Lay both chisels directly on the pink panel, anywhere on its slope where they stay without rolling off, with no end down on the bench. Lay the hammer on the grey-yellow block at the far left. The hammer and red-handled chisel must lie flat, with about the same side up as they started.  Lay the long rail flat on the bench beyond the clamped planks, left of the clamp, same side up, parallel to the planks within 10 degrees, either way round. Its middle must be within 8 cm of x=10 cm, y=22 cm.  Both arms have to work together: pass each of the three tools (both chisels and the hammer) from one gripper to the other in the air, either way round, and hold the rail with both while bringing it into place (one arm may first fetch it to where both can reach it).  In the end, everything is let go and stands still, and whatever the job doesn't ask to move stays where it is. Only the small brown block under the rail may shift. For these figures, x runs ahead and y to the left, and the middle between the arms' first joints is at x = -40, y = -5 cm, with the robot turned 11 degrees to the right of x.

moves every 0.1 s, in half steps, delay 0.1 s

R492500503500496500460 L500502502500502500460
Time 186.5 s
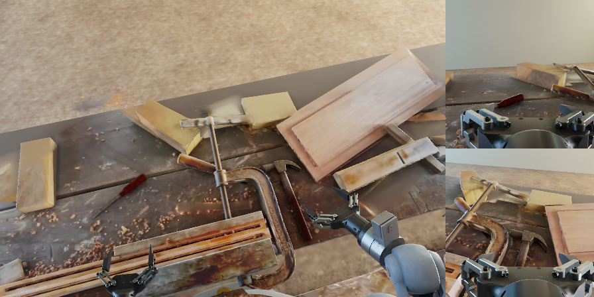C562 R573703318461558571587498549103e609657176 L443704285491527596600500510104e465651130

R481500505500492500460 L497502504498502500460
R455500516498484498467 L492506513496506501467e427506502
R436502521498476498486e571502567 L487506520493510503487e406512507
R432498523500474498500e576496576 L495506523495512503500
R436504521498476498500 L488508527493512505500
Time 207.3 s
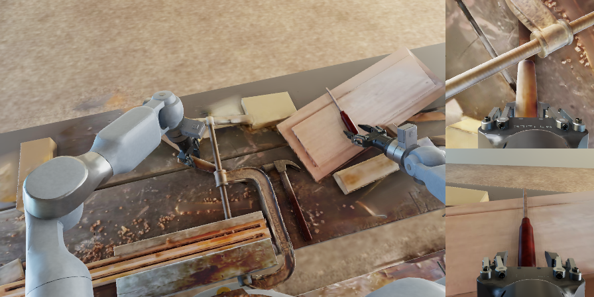C562 R623727390468559574592499540061e644623265 L483737358520598494468501405037e426629288

R502466488 L486500474500478500490
R496450485 L483498461498470500490e440510467
R482438481498494498500 L470496453498470500490e427512457
R467436479498488498500 L466494453499472496490
R467452487500488498500 L475492464501482496490
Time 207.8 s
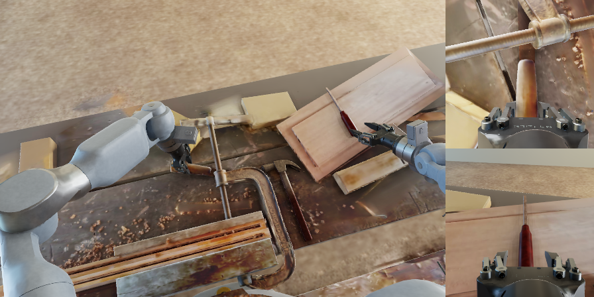C562 R623715386467560573590498543061e646616260 L474737350520598499492500400037e415629281

R457468490498486498500 L467492475500488498490
R443472488497482495500 L456490480500492498490
R437464491497480495500 L438490483500490498490
R435466491497478493500 L435490487502488498490
R431468490497478493500 L437490485502490498490
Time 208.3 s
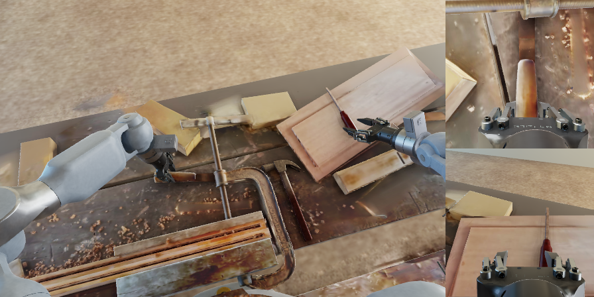C562 R613709383461564566584496554061e647613257 L462737345520598500501500400037e403628273

R429470490497478495500 L437488485501490496490
R427470489497476495500 L445476488500492498490
R426468491497476493500 L453466491500492498490
R426470491497478493500 L464464495502494498490
R425472489497478495500 L480450497
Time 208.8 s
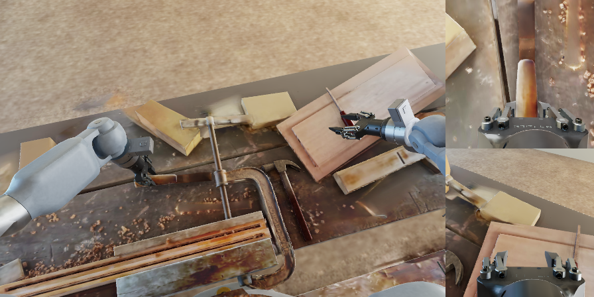C562 R597702380453569555572493569061e647613258 L447734341520598502509500400037e395625265

R423474487497476495500 L498430502502496498490
R429474490497476493500 L507424507
R429474490497476493500 L518428513
R425474489497476493500 L528432514
R427478488497478495500 L534436517
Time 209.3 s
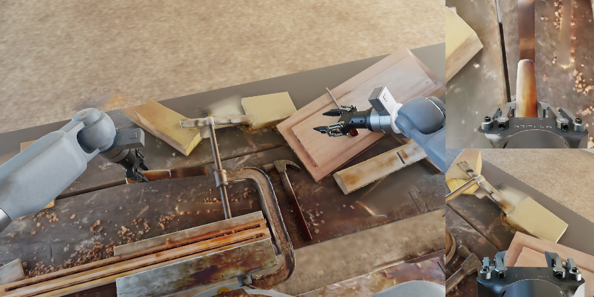C562 R581697377448574543556492582061e646617262 L445720340519598502512500401037e392619262

R427478486497478495500 L546446521
R426482483497476493500e486534530 L555456522
R427480486497478493500e483536532 L558462520
R428488482497480495500 L563470523502498498490
R430490480497478495500 L571478528
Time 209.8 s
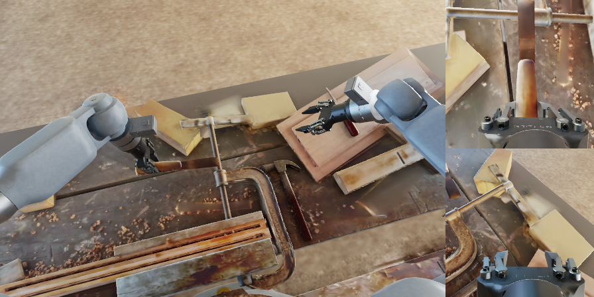C562 R563692373446579529538492592061e642623271 L457711344519598502513500401037e397616268

R428486482497476495500 L577480529
R430486484497478493500 L572482531
R430490484495478493500 L573486529
R428490482495478493500 L575486529501500494490e545488539
R430490482497478493500 L575484527502500488490e534492529
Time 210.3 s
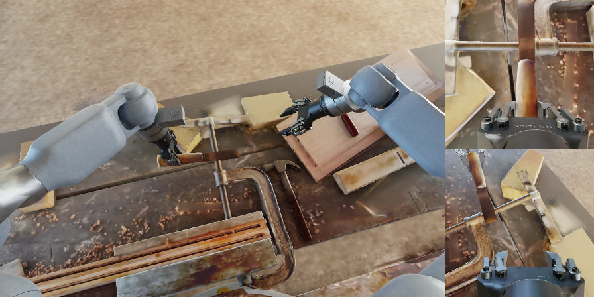C562 R547690369446583516520494598061e636628281 L474709349520598502512500401037e405616276

R430488482497478493500 L566482530504500486490
R432490482497478493500 L567484528505498482490
R434490482497478493500 L573480527504498474490
R442492484495480493500 L568478522504498470490
R459492490497486495500 L546482519503498478490e500506500
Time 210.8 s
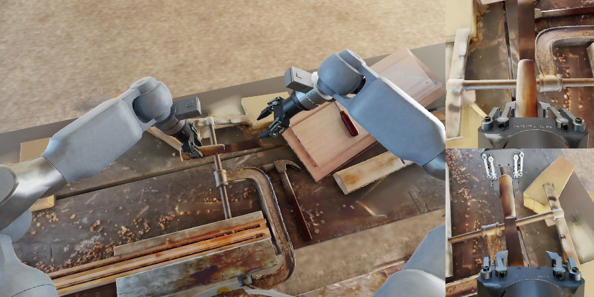C562 R529687364450586502499497600061e626629293 L492706355537593505513501401037e411619280

R469494493499490496500 L536482513503498480490e498500500
R473496494499492496500e482480524 L528484516505498482490
R469496491498490498500e482476524 L529486512503498482490
R479496495500492498500 L527486512503498482490
R482498495498494498500 L522482513502500486490
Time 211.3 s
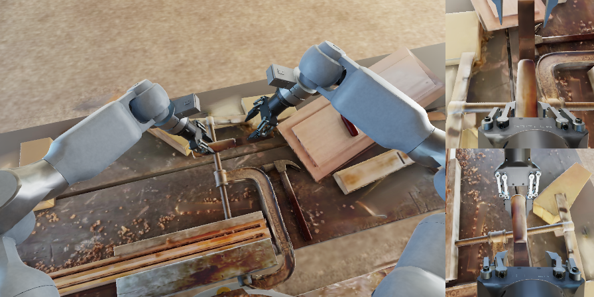C562 R523686363452588497491498600061e621626299 L500704357550587507513500401037e410621280

R487500494 L513486510501500490490e500492500
R488500498 L515486508501498490490e500490500
R488500496500496498500e495474509 L513488506503498492490
R486498496500494498500e492470513 L515488506503500492490
R488496498 L516490504501500490490
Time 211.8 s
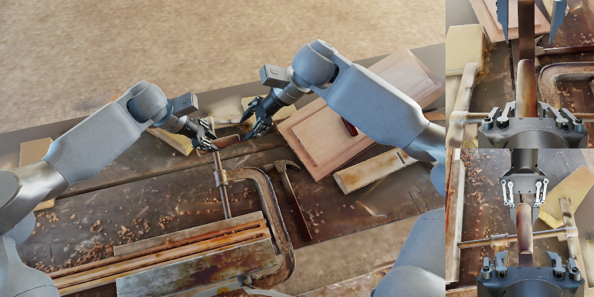C562 R520686362453588495488499599061e619624301 L502703359555583508514501401037e410622280

R488498498498496498500 L515488506501500490490
R492500497 L511486508501500494490
Re500490502 L507486507
L507486505
L507486505
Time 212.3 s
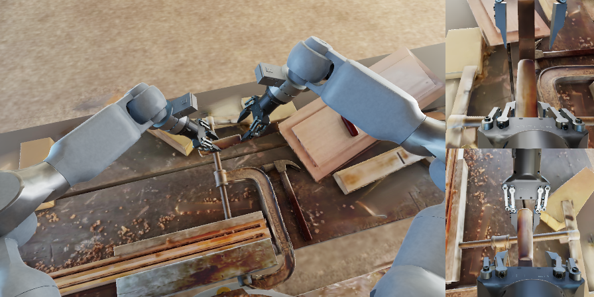C562 R519686361454588493486500599061e617621303 L504704359557582508514500401037e410623280

L507486505
L503490505
L504490503
L506490503
L506490503
L504490503
L503490505
L505490505
L506490503
L506490503
L504490503
R496508499 L504490503
R492514497 L506490503
R479538493 L506490503
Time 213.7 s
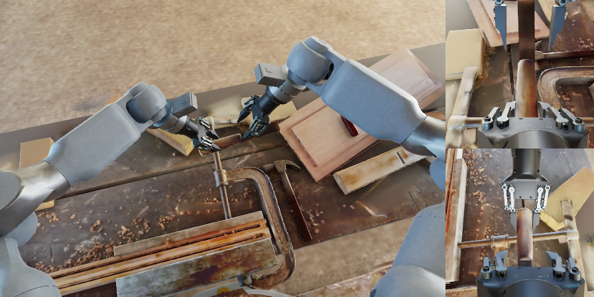C562 R518686362454589494487500599061e617622303 L504703359557582508514500401037e410623280

R467558489500500502500 L504490503
R475546488 L504490503
R483536490e491502507 L506490503
R477534495e489500508 L506490503e500484502
R483534493498500500500 L504490503e500482502
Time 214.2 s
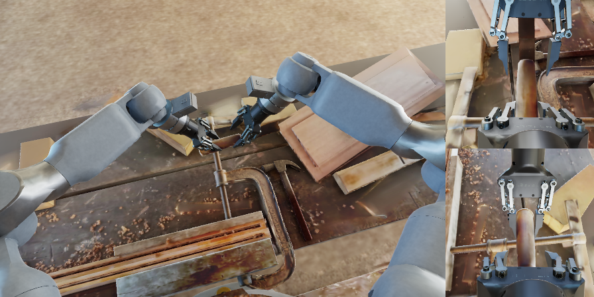C562 R512697361453588495487499599061e615625305 L504702359558581508514499401037e410623280

R489522494 L500496502
R496512497498500500460
R497506495498500500460 L502496500
R498502498500500500460 L504496501
R499502496498500500467 L502496502
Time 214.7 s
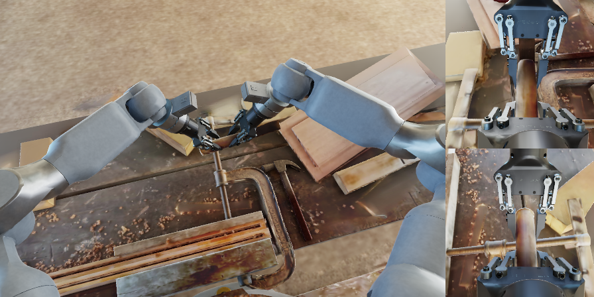C562 R511700361453588494487500599034e614625305 L504702359558581508514500401037e410621280

R499502496498500500467 L502496502
R499502496500500500467 L502496502
R497502495 L502496502
R499502494 L502496502
R499502494 L502498502502500500531
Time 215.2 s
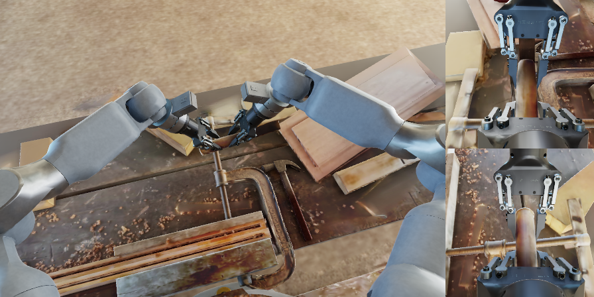C562 R511700361453588495488499599034e614625305 L504702359558581508514500401037e410621280

R499502494 L502498502502500500531
R499502494 L500498500500500500527
R498498498 L499502496498500500510
R496498497 L498502498
hold
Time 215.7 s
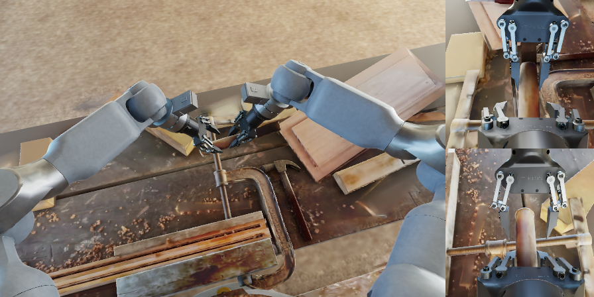C562 R511700360453588494488500599034e614626305 L505701359558581509514501401065e410620280

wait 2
R504498499 L494494497
R512498500 L488486496
R535498507500504502490 L476462497
R557500514501508504490 L466442497
R557500514501508504490e536486473 L468440497
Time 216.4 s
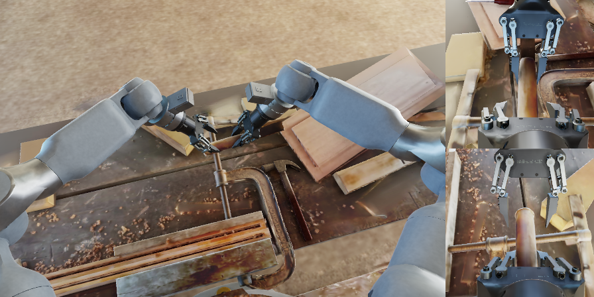C562 R517700361452588495489500599034e618625302 L500695359558581508514500401065e408618279

R558500518503516507490e542490464 L478462497
R563498525507524509490 L489480494
R565502525507524509490 L490486497e495478495
R559502523507526509490 L494490499e496480497
R561500527508530511490 L492504499
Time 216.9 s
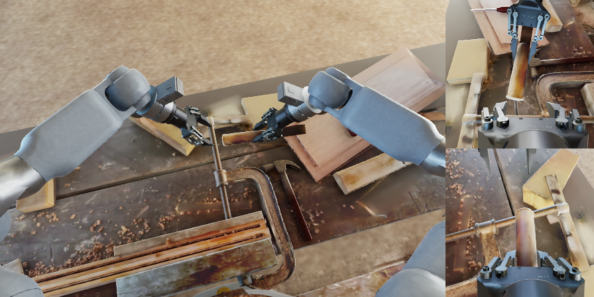C562 R531701367446584509508495600034e629624291 L498687359559581509514501401065e406613277

R570502530508534513490 L495510495
R569502528508534513490 L497508495
R567502528508534513490 L497508495
R567500528508532513490 L497508495
R569502528508532513490 L496506497e500486500
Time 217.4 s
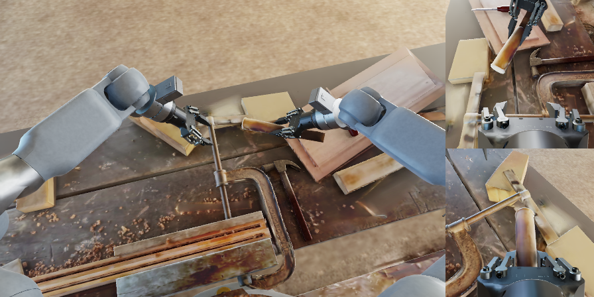C562 R547701374443576530536491593034e638623278 L498688359558581509514501401065e406612277

R568502530508534511490 L496504497e500484500
R568502530508534511490
R566500530508534513490
R570502530508534513490
R571504528508534511490
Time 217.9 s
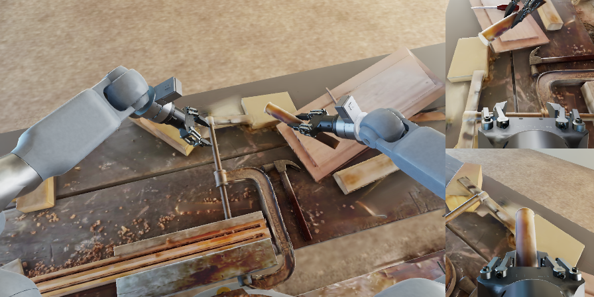C562 R565701383447565555566491574034e643620268 L497689358558581508514500401065e406610277

R569510526506534511490
R565510525508532513490
R561518523508532511490 Le504486501
R563526523506534511490 Le504484501
R556536520506534513490
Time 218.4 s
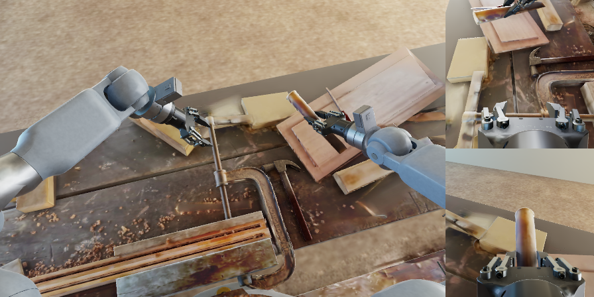C562 R581705389460555573586495551034e645619265 L497688358558581508514500401065e406609277

R549544521508534511490
R535550513507528509490e493536509
R523546507505522509490e493538509
R521536507503518507490
R517530508503514505490
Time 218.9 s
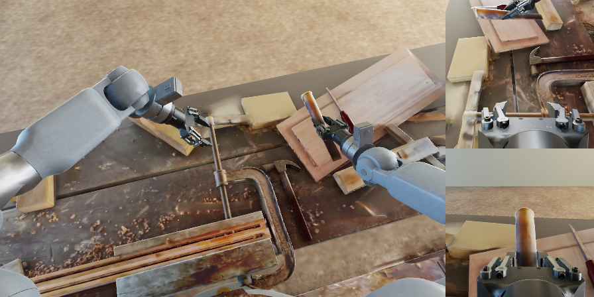C562 R589716392474548584596501529034e643625267 L497688358558581508514500401065e406608277

R513520508504510503490
R508520503
R506514503 Le502486500
R506514503502502502490 Le504486501
R506514501
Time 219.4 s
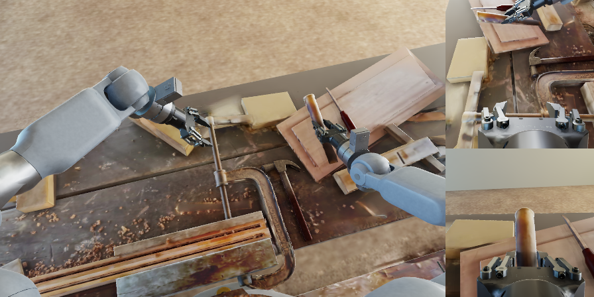C562 R590720394477546586597503524034e642629268 L497688358558581508514500401065e407607277

R504512501
R502510502
R502508502
R502506500
hold
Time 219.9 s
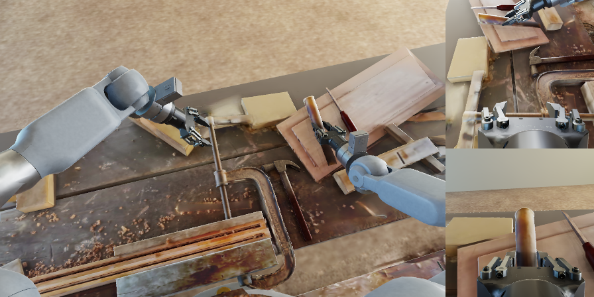C562 R591723393477547586597503524034e642630269 L497688358558581508514500401065e407606277

hold
hold
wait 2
R500500500500502500531
R500500500500502500531
R500500500500500500528
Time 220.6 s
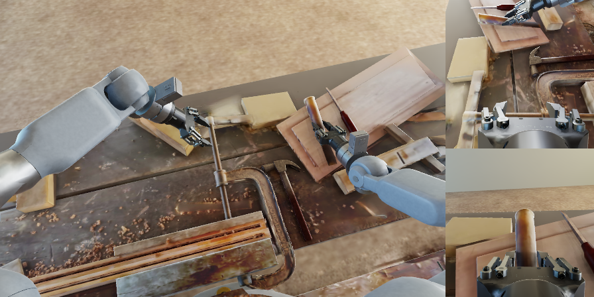C562 R591722394478546586597503523053e642630269 L497689358558581508514500401065e407606277

R498502500500500500512
hold
hold
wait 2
R503494492
R504486488
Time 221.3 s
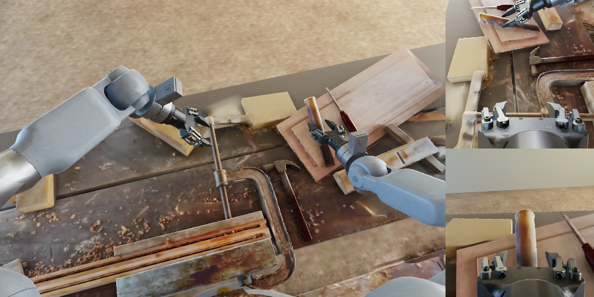C562 R590722394478546586597503524064e642629269 L497689358558581508514500401065e407606277

R508468475
R509456463
R503456454496500499500
R493464449
R481478439494498499500
